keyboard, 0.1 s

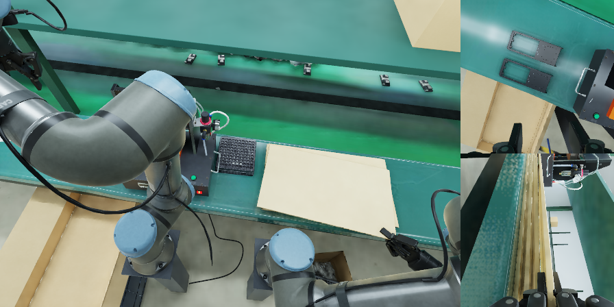R 556 891 278, -69 0 72, 0 -100 0, 7. L -542 505 550, 1 100 0, 97 -1 25, 49. Camera 930, 2 83 56, 100 -3 0

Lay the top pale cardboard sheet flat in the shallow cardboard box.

R> a1 r16 x7 L> d9 r19 e2 l3
